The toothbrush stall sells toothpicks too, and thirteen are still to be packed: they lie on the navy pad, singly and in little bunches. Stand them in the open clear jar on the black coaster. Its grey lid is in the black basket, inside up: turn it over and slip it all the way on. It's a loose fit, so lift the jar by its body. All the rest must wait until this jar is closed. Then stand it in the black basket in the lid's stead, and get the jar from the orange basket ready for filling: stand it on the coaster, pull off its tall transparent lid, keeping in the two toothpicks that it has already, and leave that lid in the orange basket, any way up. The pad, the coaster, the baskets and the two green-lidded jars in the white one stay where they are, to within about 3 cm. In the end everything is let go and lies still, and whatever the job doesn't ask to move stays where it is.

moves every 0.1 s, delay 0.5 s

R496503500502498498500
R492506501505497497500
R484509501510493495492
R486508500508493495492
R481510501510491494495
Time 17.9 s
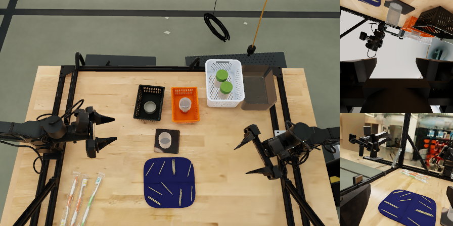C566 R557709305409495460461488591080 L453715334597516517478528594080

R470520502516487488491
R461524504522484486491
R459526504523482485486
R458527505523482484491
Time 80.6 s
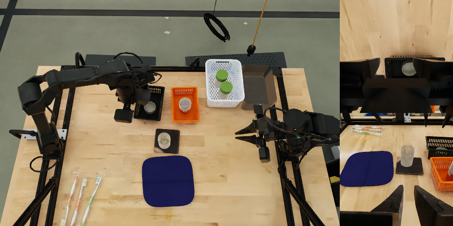C566 R556710327409542501502501600011 L461731362499600499512501599066

L514510506
L528521513500500498500
L538530518
L536533517
L529530514
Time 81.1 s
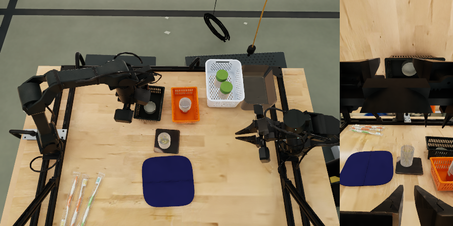C566 R556710327409541501501500600011 L461732363498600499512501599066

L517524508
L509519504
L503512501
L501507500
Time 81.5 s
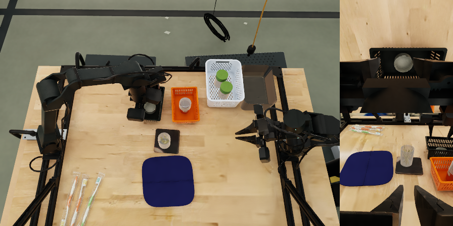C566 R556711327409541501502500600011 L473743369500600499511501599066

L500502499500500500475
L500501499500500500475
L500500500500500500484
L500500500500500500493
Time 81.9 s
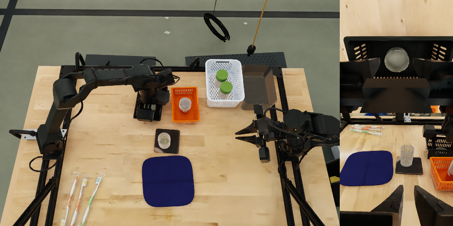C566 R556711327409542501502500600011 L478751371500600499511501599066

L500500500500500500493
L500500500500500500493
hold
hold
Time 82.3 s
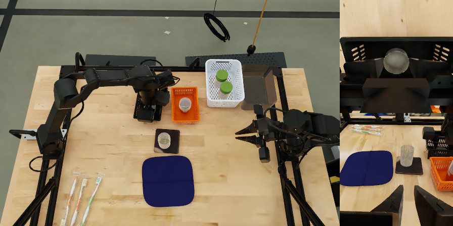C566 R556711327409542501502500600011 L478752371500600499511501599048

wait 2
R496500501496501502500 L500497500
R492500503493504504500 L500493500
R483500507486509509509 L501485500500500499490
R477500509480512513509 L501478499500501498490
R471500512474515516514 L504473496499501493490
R468500513472517518510 L506472494498501489490
R467500514471518519514 L510474490496501483490
R468500514471518519510 L512476488496502478490
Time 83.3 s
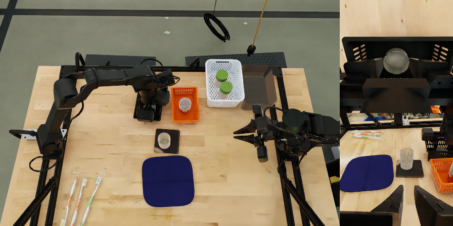C566 R553711328407538502505507600013 L478750371500600499511501599048

R468500514471517519514 L515479485495502472490
R468500514471517519510 L517480483494503469490
R467500515471517519514 L518480482494503468490
R467501514470517518510 L518481482494503468490
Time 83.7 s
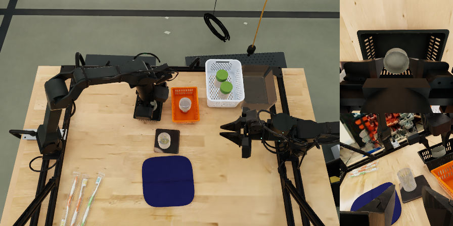C566 R541711333403519514521544588029 L480740369511599497512501599048

R468501514471517518514 L518480482494503468490
R469501514472517518509 L518480481494503467490
R474501512476514515510 L517480481494503467490
R478501509480512513506 L516479481494504467490
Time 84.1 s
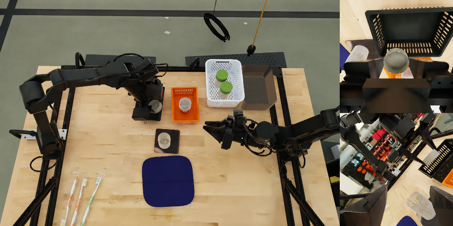C566 R526712339407503536523582552048 L487731362552585488517503598048

R486502506487508508506 L515479483494504469490
R491501504492504505500 L514480484494503471490
R496501503496502502500 L511484487495502476490
R498500500 L509487489496502481490
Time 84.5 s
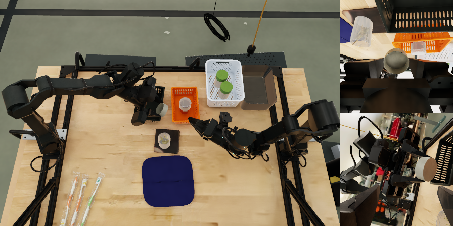C566 R515712344417499555510598518062 L493724356580557481521503598048

L506492492498501488490
L503495495499501492490
L501498498499501496490
hold
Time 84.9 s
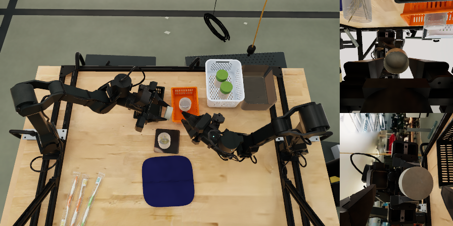C566 R510713346423500564501600501069 L499716349595517475526501597048

hold
hold
hold
hold
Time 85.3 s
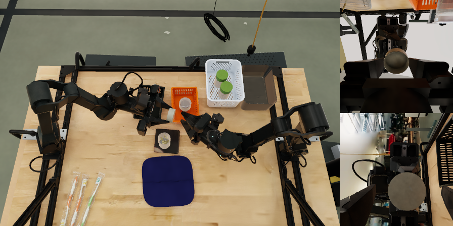C566 R510713346423500564500600500069 L502713346596500472528500596048

hold
R498500500
R494501500
R488502501501499501500
R484501502
R482500503
R483500504
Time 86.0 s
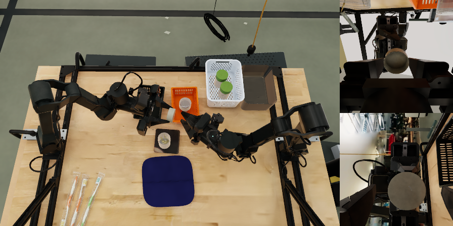C566 R510713346423500564500600500069 L502713346596500472528500596048

R487500503
R492500502
R497501501500500500472
R499501500500500500472
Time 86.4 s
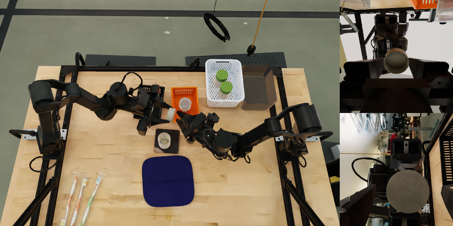C566 R505713347423499564499600500069 L502713346596500472528500596048

R499500499500500500482
R499500499500500500493
R500500500500500500493
R500500500500500500493
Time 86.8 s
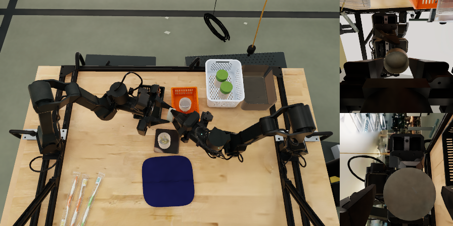C566 R500713348423499564499600500060 L502713346596500472528500596048

hold
hold
hold
hold
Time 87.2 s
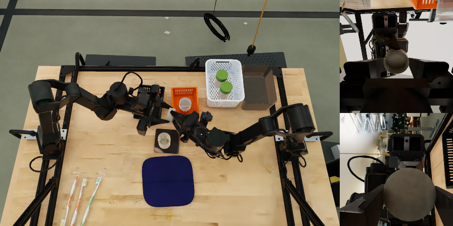C566 R500713348423499564499600500049 L501713346596500472528500596048

hold
L500500500500500501518
L500500500500500501518
L501499500500500500514
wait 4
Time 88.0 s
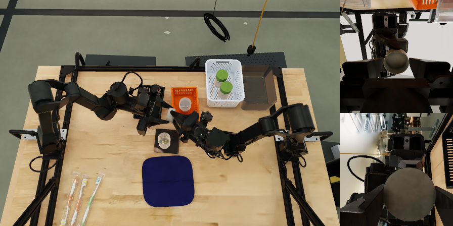C566 R500713348423499564499600500049 L501713346596500472528501596057

L496500500
L493499502
L484502502501499502500
L476503503501499504500
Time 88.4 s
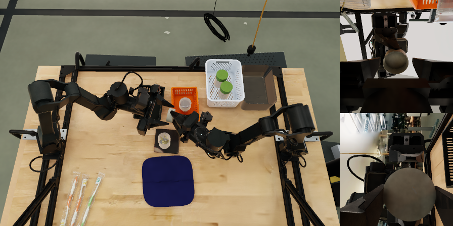C566 R500713348423499564499600500049 L502713346596500472528500596065

R502500500 L469510499501498511500
R504500499 L466515495502497516500
R506502496503498495490 L464523487504495525500
R507504494506495491490 L463527484504494531500
R504508490512490480490 L462531480505493535500
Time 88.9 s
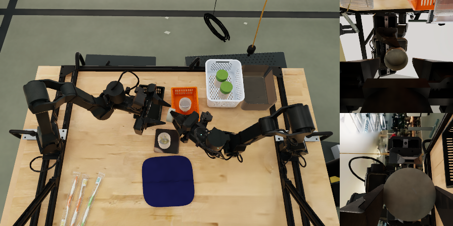C566 R500713348423499564499600500049 L496714347596503474526500596065

R500511487517487472490 L462532479505492537500
R498513485521484466490 L463529479506492536500
R497514483523482463490 L462528480505492536500
R497514482523481462490 L468523483504494530500
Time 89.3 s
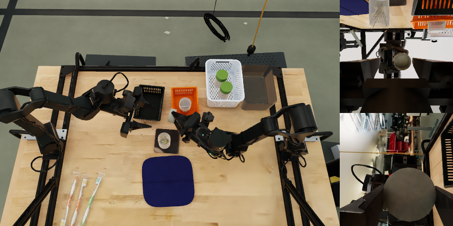C566 R502714347422500562503600503049 L484720344594528479521503598065

R498515482523482461490 L473519486504495525500
R498515483524482461490 L483513491502496516500
R498514482524481461490 L489508494501497510500
R499514485521482465490 L496503498500499504500
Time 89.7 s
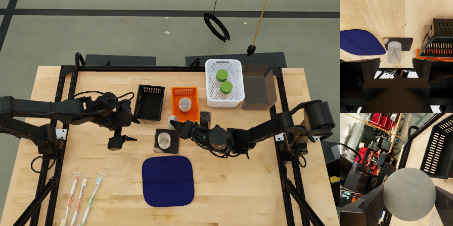C566 R502718341415521548538588529049 L468732336569572491510503599065

R500512486519484468490 L499500499
R500509490513489478490
R500505494509494486490
R500503498504498494490
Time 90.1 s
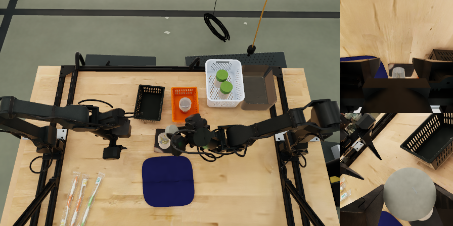C566 R501724333426556537562536569049 L458739331543590499502501600065

hold
hold
hold
hold
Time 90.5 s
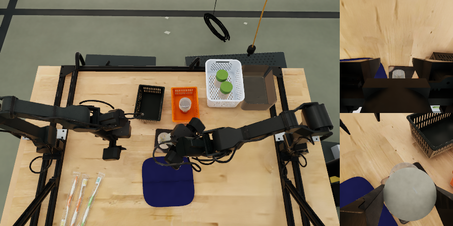C566 R501728329440571537555503583049 L458739331542591499502501600065

R497501503
R494502504
R489503507500500501490
R485505509
R488507508
R492508504500499501490
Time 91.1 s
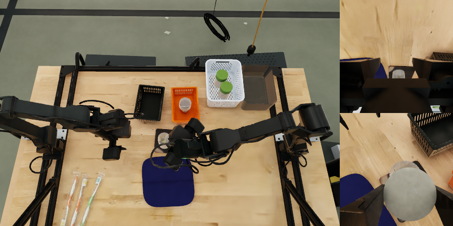C566 R501728329442572538555500584049 L458739331542591499502501600065

R496509502
R497509501
R497506502
R497504502499500498490
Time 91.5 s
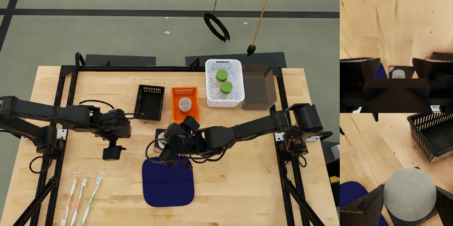C566 R496731333442572539555500583049 L458739331542591499502501600065

R497502503496500493490
R498502501493500489490
R499502501491500486490
R498502501490500485490
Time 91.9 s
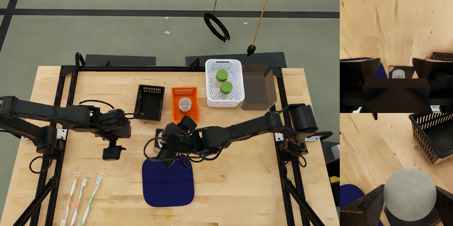C566 R495734333441571538554500584049 L458739331542591499502501600065

R499502501491500486490
R500502500492500489490
R501502499496500494490
R501502499
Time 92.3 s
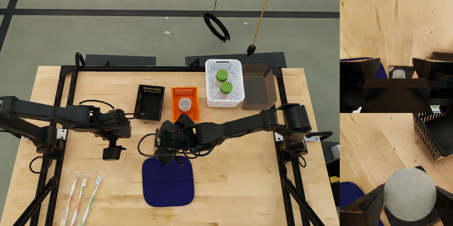C566 R494735334451581532555500584049 L458739331542591499502501600065

hold
hold
hold
hold
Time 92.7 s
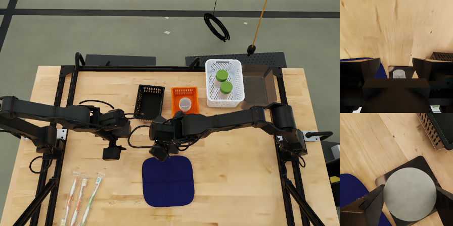C566 R493735334464590524555500584049 L458739331542591499502501600065

R501503500
R501504500499500499490
R501504500
R500503500
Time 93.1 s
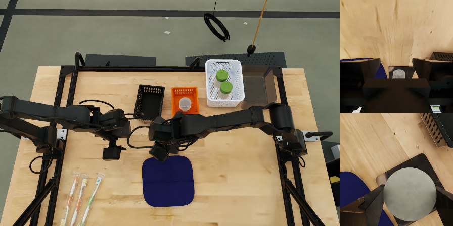C566 R494736334465591523555500584049 L458739331542591499502501600065

R500504500
R500504500
R500503500
R500500500
hold
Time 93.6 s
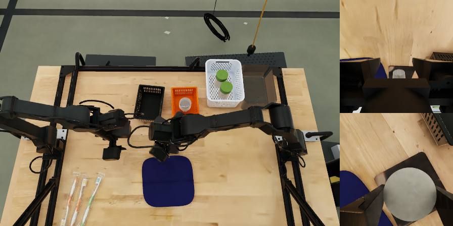C566 R494737334465591522555500584049 L458739331542591499502501600065

hold
hold
hold
R500501500500500500514
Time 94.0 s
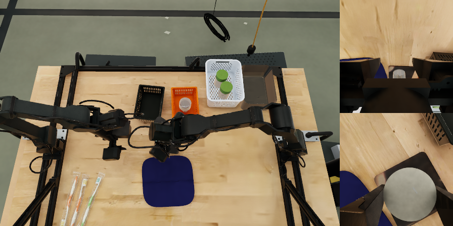C566 R494738334465591522555501584049 L458739331542591499502501600065

R500501500500500500514
R500501500500500500511
hold
R500491500
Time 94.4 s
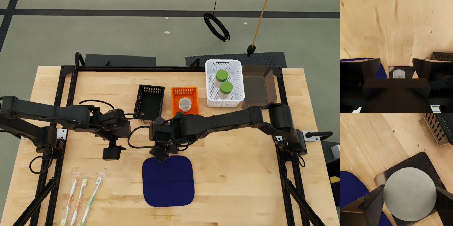C566 R494738334465591522555500584049 L458739331542591499502501600065

R500483500
R503469503500498500500 L506495500
R506459505500496500500 L512491501501501500500
R514463514500490499500 L527478502501503500500
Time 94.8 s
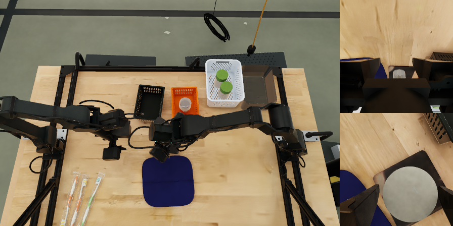C566 R494739334466591522555500584062 L458739331542591499502501600065

R522474522501484497500 L538470502500504500500
R534493533501476495500 L543465503500505500500
R541503538501470495500 L543467503500505500500
R544510543501468494500 L534477502500504500500
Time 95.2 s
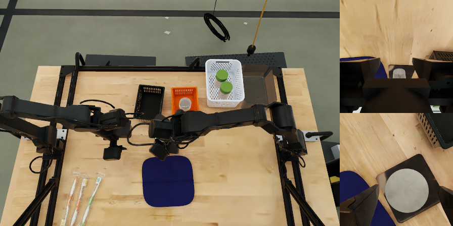C566 R494730334465591522554500584062 L459738331542591499502500600065

R544510542501467495500 L526487502
R539509536500471495500 L515500500
R534508532500475496500 L508506500
R523505521500484497500 L503508500
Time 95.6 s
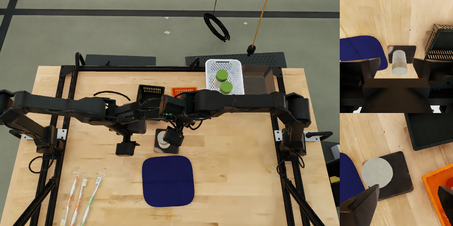C566 R507722347465593510525499597062 L477725332542591497509500600065

R515504513500490498500 L502506500
R506502504500495499500 L500503499
R501500502 L499502499
hold
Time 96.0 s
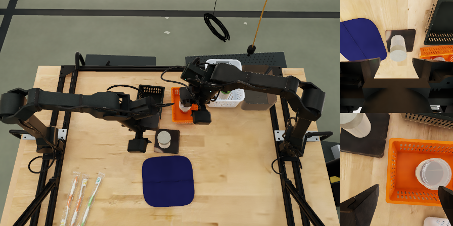C566 R521725361470595497489499599062 L484723332542591496510500599065

hold
hold
hold
L504504501500501500500
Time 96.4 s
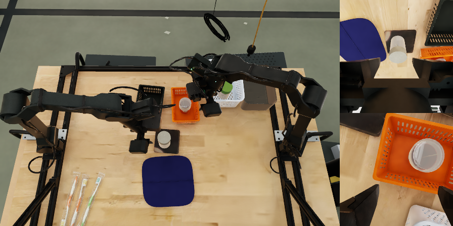C566 R527726366472596493475500597062 L484725332542591496510500599065

L509508501
L516517501
L521524501499501499500
L519530500
L515531500
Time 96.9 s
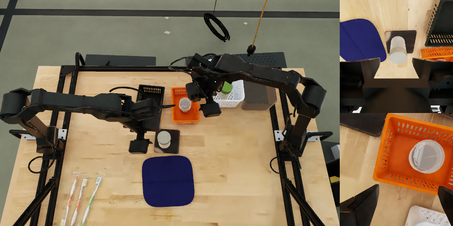C566 R527726366472596493475500597062 L484725332542591496511500599065

L509529500
L506526500
L504518500
L503511500
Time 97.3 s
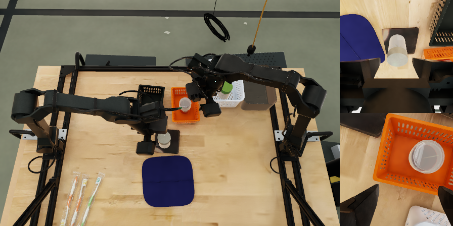C566 R527726366472596493475500597062 L491733333542590495512500599065

L501505500500499500471
L500503500501499500471
L499501500501500501482
L500500500500500501492
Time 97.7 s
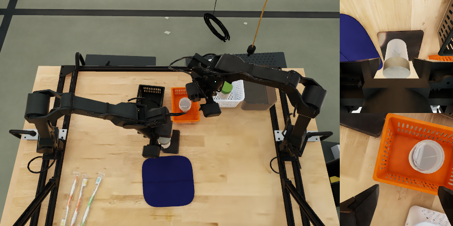C566 R527726366472596493475500597062 L494743333542590494512501599065

L500500500500500500492
L500500501500500500492
hold
hold
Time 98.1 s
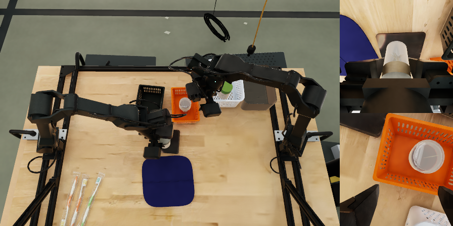C566 R527726366472596493475500597062 L495745332543590495512500599046

hold
hold
R494502502 L500493500
R489505505 L500486499
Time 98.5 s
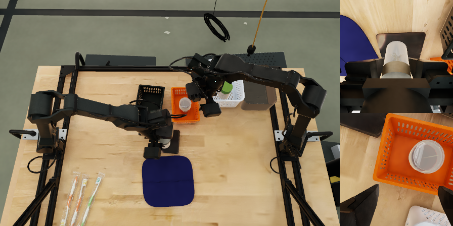C566 R527726366472596493475500597062 L495745332542591495512500599046

R479508510 L497473506
R473510512500501501500 L494464514500499500490
R477508510 L487464530500497500490
R485506507 L482468541500497500490
R493503503 L477477554500496500490
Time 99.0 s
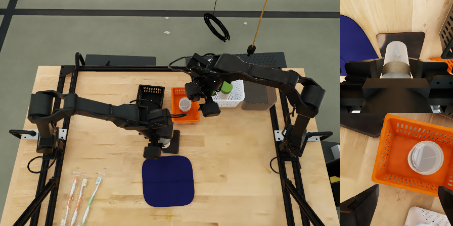C566 R525727366473596493476500597062 L494744333542591495512500599046

R497500501 L475483559501496500490
L477496556501496500490
L480504551501497500490
L487518533
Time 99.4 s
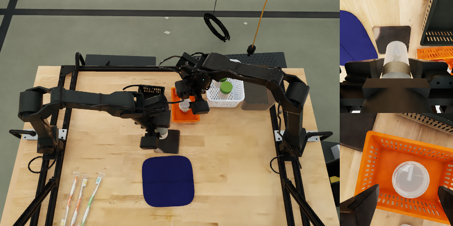C566 R517730370472596493477500597062 L491731341542591496509500600046

L492528521500499500490
L497536508
L499537503
L501530500
